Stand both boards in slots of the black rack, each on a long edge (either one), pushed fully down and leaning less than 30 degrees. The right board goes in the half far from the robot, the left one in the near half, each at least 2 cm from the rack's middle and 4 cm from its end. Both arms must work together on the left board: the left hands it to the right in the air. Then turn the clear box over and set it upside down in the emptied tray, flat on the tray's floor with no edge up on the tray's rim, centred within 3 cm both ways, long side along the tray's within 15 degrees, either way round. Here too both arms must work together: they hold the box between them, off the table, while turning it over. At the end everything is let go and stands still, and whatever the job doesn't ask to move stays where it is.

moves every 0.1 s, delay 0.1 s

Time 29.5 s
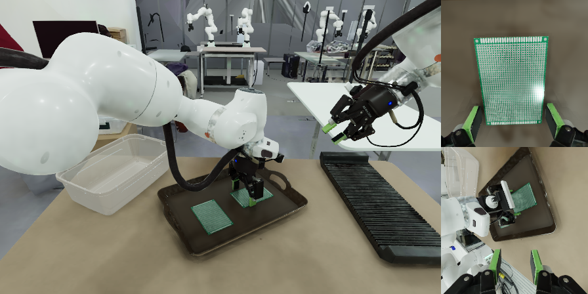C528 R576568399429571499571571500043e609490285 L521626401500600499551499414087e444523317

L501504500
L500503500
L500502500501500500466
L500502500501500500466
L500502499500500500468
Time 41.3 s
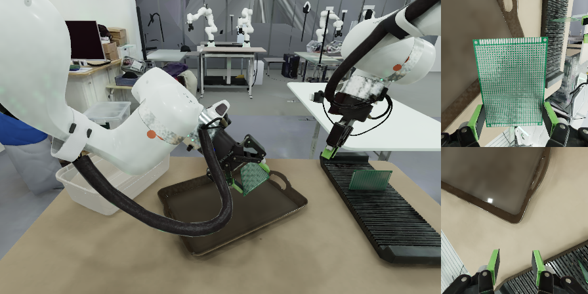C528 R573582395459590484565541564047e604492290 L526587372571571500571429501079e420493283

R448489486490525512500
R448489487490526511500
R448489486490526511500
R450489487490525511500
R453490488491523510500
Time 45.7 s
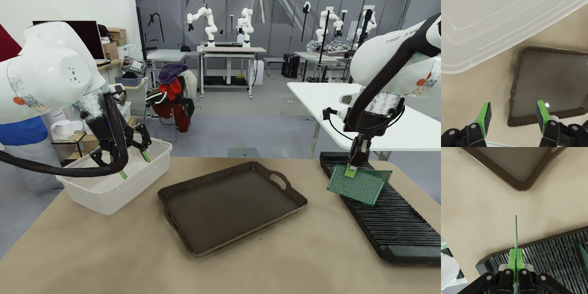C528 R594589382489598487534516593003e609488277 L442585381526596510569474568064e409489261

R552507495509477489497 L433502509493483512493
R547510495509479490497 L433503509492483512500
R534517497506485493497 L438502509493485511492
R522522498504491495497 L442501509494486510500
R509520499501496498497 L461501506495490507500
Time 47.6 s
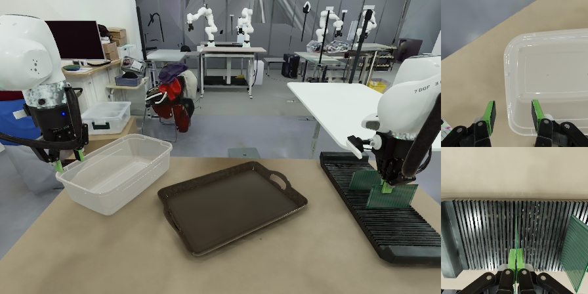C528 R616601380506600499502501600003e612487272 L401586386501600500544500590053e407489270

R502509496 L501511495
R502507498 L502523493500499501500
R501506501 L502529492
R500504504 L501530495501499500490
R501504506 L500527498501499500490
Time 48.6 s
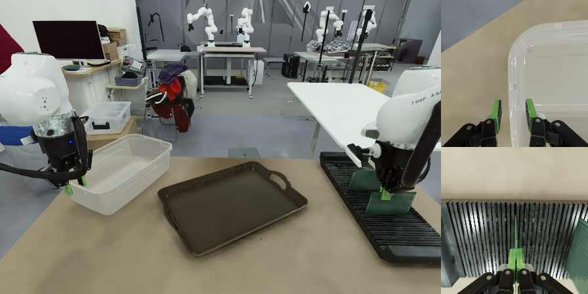C528 R616606380505600500502500600003e612487273 L402603383500600500543500590027e406490273

R503506499500500505497 L500501500500500500473
R502505500 L500501499500500500482
R502505499 L500501499500500500489
R501505499 L500501499500500500489
R501505499 L500501499500500500489
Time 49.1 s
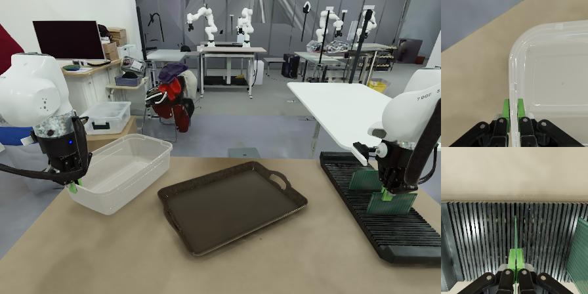C528 R617606380500600500502500600003e612487273 L402603383500600500543500590012e406490273

R501505499
R501505499
R501505499
R501505499
R501504499499500500514 L494500499500501500490
R501504499499500500508 L488500498500503500490
R501501499499500500532 L473499496500507500490
R500495502501500500524 L463498495500510500490
R500482501501500500535 L456498495500515500490
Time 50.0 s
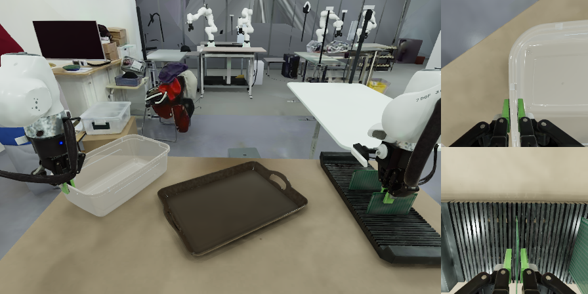C528 R617606380500600500502500600021e613487272 L393603382501600500552500586012e405490273

R500472499500500500526 L456497496500518500490
R490466500499500501519 L461497498500521500490
R480469502499500502510 L464498500500524501490
R460483504499499505500 L471499502500525500490
R448494505499499508500 L474499503500525500490
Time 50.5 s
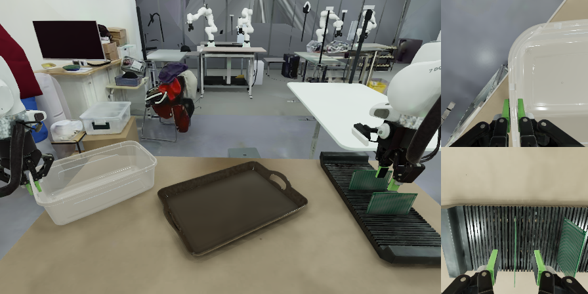C528 R608592380495600500501500600049e613487268 L373603380500600500582500557012e402490274

R439502506499499509500 L475499506500525500490
R439502508500499509500 L476500508500525500490
R439502508500499510506 L476501508500522500490
R439501507500500510506 L476501507500520500490
R439502508500499510508 L483500505500514500490
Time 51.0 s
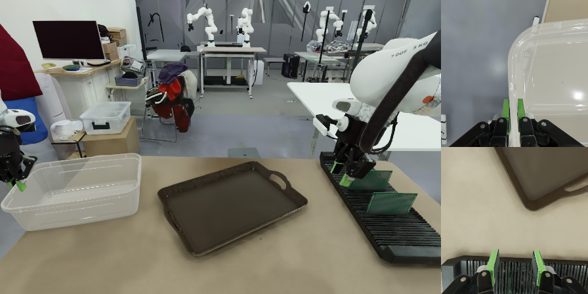C528 R576592383477597499499501600052e609487273 L361603383500600500599500517012e399491278

R438502508500499509500 L490501504500508500490
R439502507499499510500 L496499503500504500514
R439501508499499510500 L498498502500501500506
R439502508500499510500 L498488501500500500529
R438502508500499509500 L499477501500500500521
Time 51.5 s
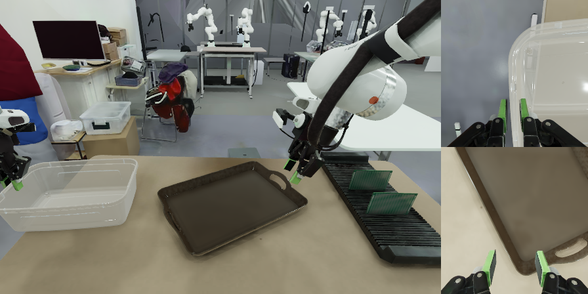C528 R543592386459591497496501600056e601490281 L358603384500600500600500510020e398491279

R438502507500499510506 L498470501503506498526
R438501508499499510506 L497472500506512495517
R439502508499499510507 L494485500512521490513
R438502508500499510500 L492494500515528487506
R438502508500499510505 L492501500516528486510
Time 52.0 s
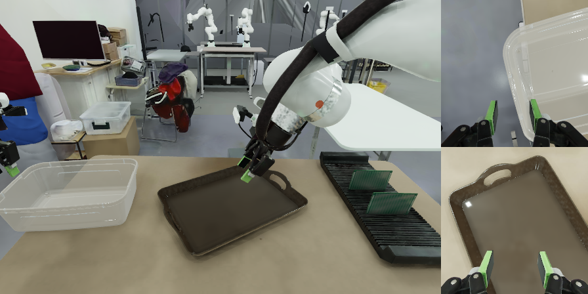C528 R510593388443582495494502600064e592494290 L356593384514598512597488479052e398490274

R464502505500500505500 L495499501511518491506
R464501506500500505500 L495498503512520490500
R452500505500499508500 L495497503515528488506
R433502507500499511500 L489498502518532484506
R435506509499500510500 L488498502518533485510
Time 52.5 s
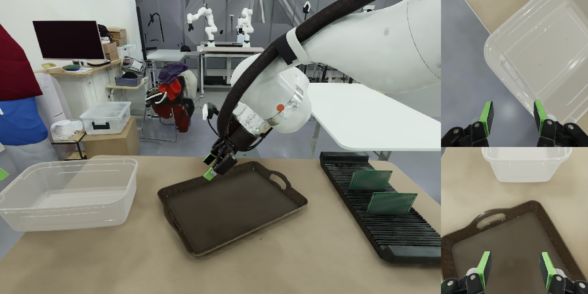C528 R484593390432573494492501600067e583502298 L353593383543587523573481434063e393492279

R438501508499499510500 L492496504518532485505
R441501507500499509506 L492502503516530486509
R444507507500499508506 L492506502515529487500
R455515504500500505505 L497519503513524489505
R465518503500500503500 L500528503511520491500
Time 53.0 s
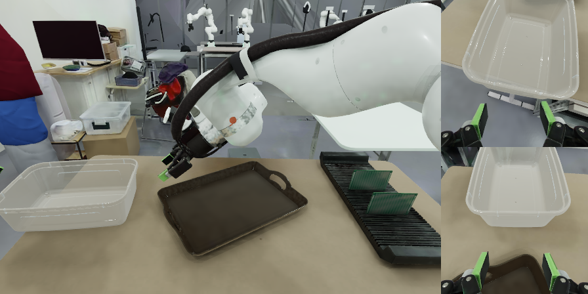C528 R455596393422562492490500600074e572515308 L351597383573567513523493403074e381501297

R474522500 L503525502507513494500
R476522499 L501515503504508497500
R483518500 L499502502502504499500
R488511501
R495503501 L499498500
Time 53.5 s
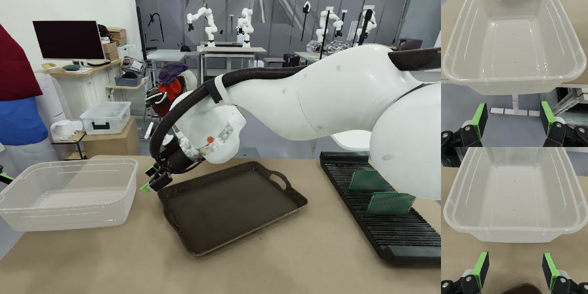C528 R445605392422561492490500600074e565524312 L352606383579561507510500400074e375509306

R498501500 L499498500
R499502500 L499498501
R499502500 L499498501
L499498501
hold
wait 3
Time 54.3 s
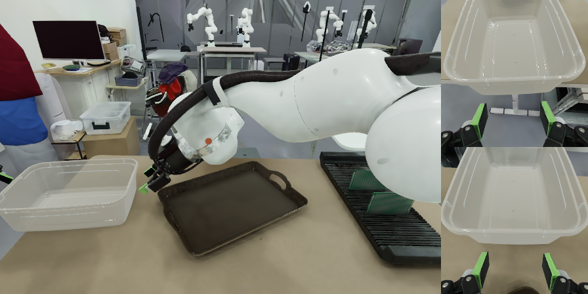C528 R444605392422562492490500600074e564526313 L352605384578562507509500400074e375509306

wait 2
R495503499 L507504499
R490506498 L513508499500499500500
R484510497500499500500 L520513499
R481511497 L523513500501498501500
R485507499 L519508500
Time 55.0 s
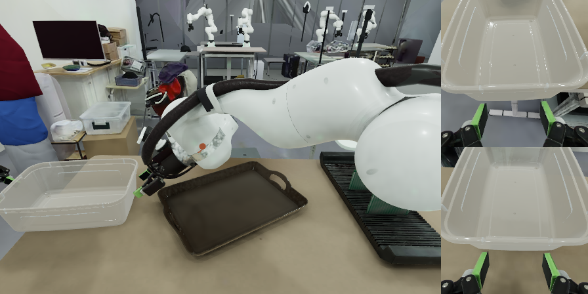C528 R439609391422562491489500599074e562529313 L359610383578562507510499401074e377507305

R489503500 L513503501
R492499499 L508499501
R490498497 L512499501
R488498496 L514499501
R487498496 L517499501
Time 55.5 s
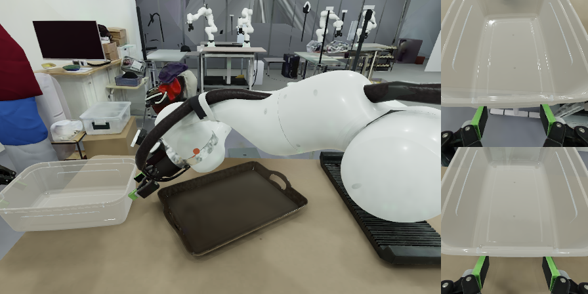C528 R436610392422562492489500599074e560533314 L360611383577563509512500401074e379506304

R487498495 L517498501
R488498494 L518498501
R488497494 L518498501500500497500
R488497494 L518498501500500497500
R488497494 L518498501500501497500
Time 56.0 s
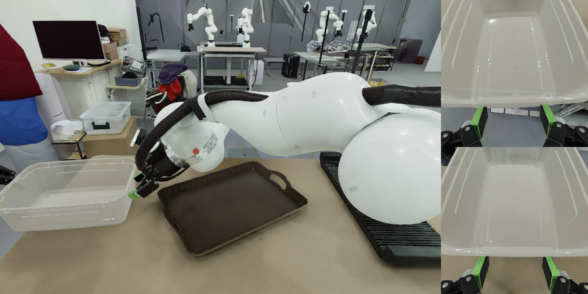C528 R436610392423563491489500599074e560533314 L360611383576564510512501401074e379505303

R488497494 L518498502500501497500
R488497494 L518498502500501497500
R488497494 L518498502500501497500
R490494494 L517495502500501497500
R491490494 L516491502500501497500
R491480494497500502500 L516481502498501495500
R491471493495500503500 L517473501496501494500
R494462494491500505500 L521463501492500492500
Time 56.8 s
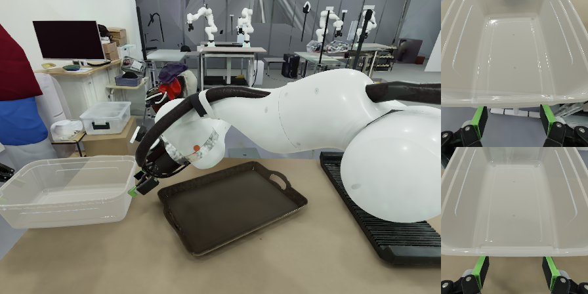C528 R436605392422562490489503599074e562532315 L360606383578562508512498401074e379505303

R497458494487500506500 L524458502489500490500
R501453494482501509500 L529453503484499486500
R503451494479502510500 L531454504481499485500
R508453494477504511500 L536456506480498483500
R510454495475505511500 L539455507479496483500
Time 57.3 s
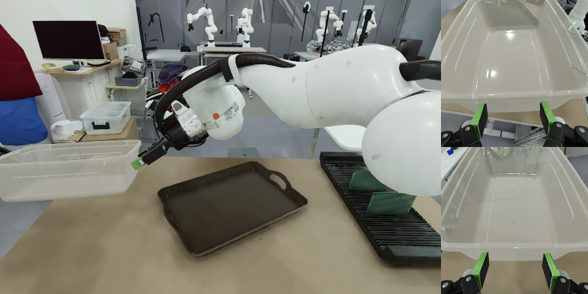C528 R444583393415546475490534594074e570526317 L368584383588546495512466407074e378506304

R514459494475506511500 L543458507478495483500
R517464494475506510500 L546463507478494484500
R521474495475508509500 L550473509478493485500
R523479496475508508500 L552480509478492486500
R524489497476509507500 L553489510477491488500
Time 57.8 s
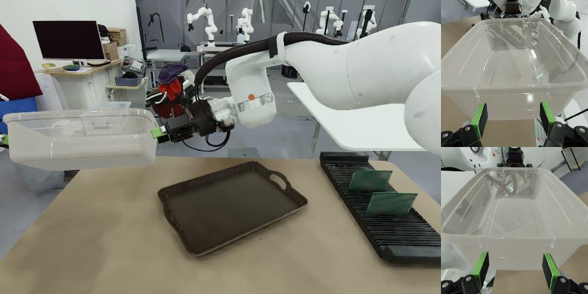C528 R460568395406518471493572569074e583518319 L386568385598518493509428431074e380505304

R523494499476510506500 L553494512477490489500
R523497500476511505500 L553498513478489490500
R523496501476510504500 L553498513478488491500
R522495503476510502500 L553498512478487492500
R522496504477510502500 L553499511477486493500
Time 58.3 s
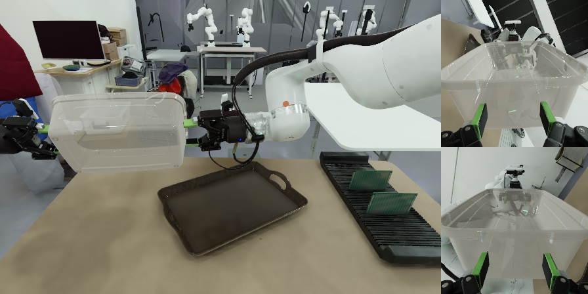C528 R479566400401501487497595530074e594511316 L406567390599500512504405469074e387499297

R522497505477509500500 L554500509477486495500
R523497505477508499500 L554500508477486496500
R523495507478508497500 L553500506477485496500
R523496506478507496500 L552500504477484497500
R523496505478507494500 L552500501477484497500
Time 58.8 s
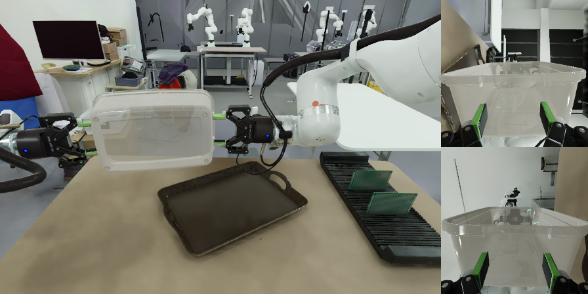C528 R498567408400504505503599487074e601504310 L426567395591503541497401513074e398492279

R523497504477506494500 L553499500477484498500
R523497502478505492500 L553500498476485498500
R523496501478504491500 L552498497476485499500
R523495500479504489500 L552497496476486499500
R523496500479504488500 L552497495476487499500
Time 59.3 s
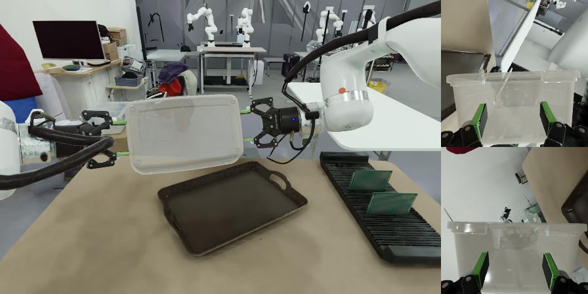C528 R518567414404526514515584447074e604498302 L446568395575525561485416553074e407489257

R522497498479503487500 L551497494475488499500
R521497498479502486500 L551496493475488500500
R518497497480501485500 L546496492476490500500
R502496493488499492500 L532496494485495499500
R500498493487498492500 L526497494486496499500
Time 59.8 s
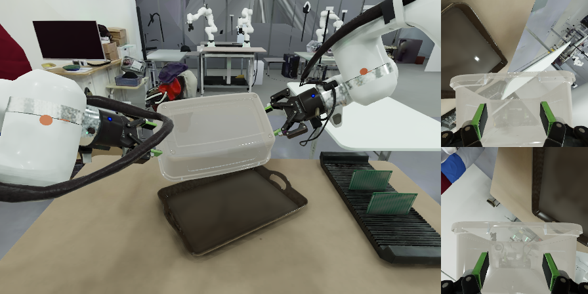C528 R535566417416553508528557423074e606497299 L464568392561551561472442577074e410490250

R495501493490499495500 L524498496488496498500
R501503494488498490500 L530498493485495500500
R493503490491499494500 L522500494488496499500
R496506492488497489500 L525504492484496500500
R492503491491498494500 L521500495487496498500
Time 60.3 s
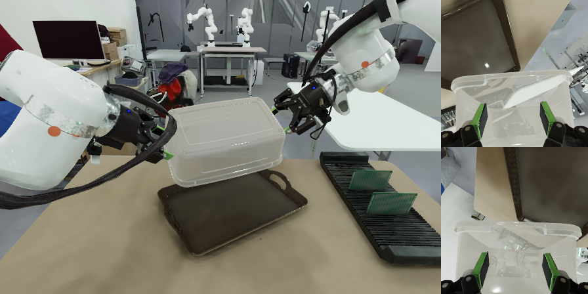C528 R541570417426568498535536414074e605499303 L470571389555566552464463585074e412490252

R494512492489497491500 L525509492484496500500
R495522489485497488500 L524519490480493499500
R493531490485496486500 L524529488480494500500
R489532491488496489500 L520528492485494499500
R486534488492496493500 L516531492490495498500
